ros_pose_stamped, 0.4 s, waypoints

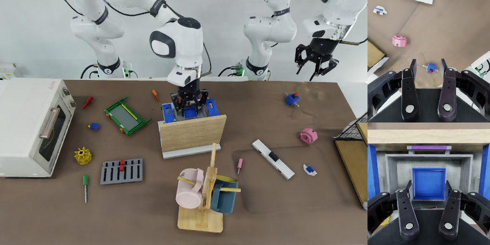R 474 12 172, 22 4 -97, 17 -99 0, 52. L 410 430 317, 0 0 -100, -68 -73 0, 45. Camera 1031 -35 884, -58 3 -81, 1 100 2
right_pose: {position: {x: 0.4738, y: 0.0124, z: 0.1722}, orientation: {x: -0.990, y: -0.086, z: -0.112, w: 0.012}}
right_gripper: {position: 0.0521}
left_pose: {position: {x: 0.4104, y: 0.4299, z: 0.3172}, orientation: {x: -0.930, y: 0.368, z: 0.001, w: 0.001}}
left_gripper: {position: 0.0451}

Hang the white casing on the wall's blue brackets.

right_pose: {position: {x: 0.4737, y: 0.0106, z: 0.1914}, orientation: {x: -0.990, y: -0.087, z: -0.114, w: 0.009}}
right_gripper: {position: 0.0126}
left_pose: {position: {x: 0.4104, y: 0.4296, z: 0.3173}, orientation: {x: -0.930, y: 0.368, z: 0.001, w: 0.002}}
left_gripper: {position: 0.0448}
